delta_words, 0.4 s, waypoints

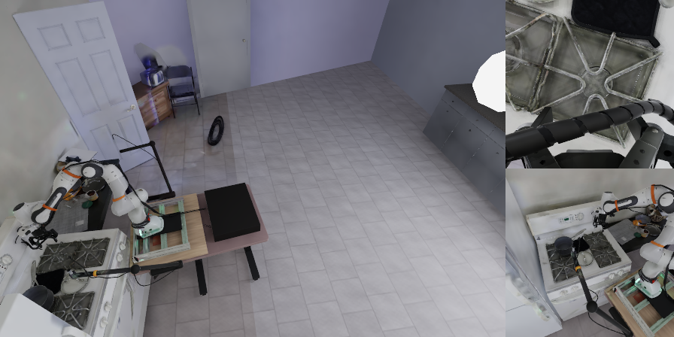R -1388 1641 928, 13 97 -19, -89 3 -45, 89. Camera 1767, 0 70 71, 100 0 0

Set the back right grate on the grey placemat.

R right 7 down 100 near 29 tipnear 2 ccw 2 tipleft 1
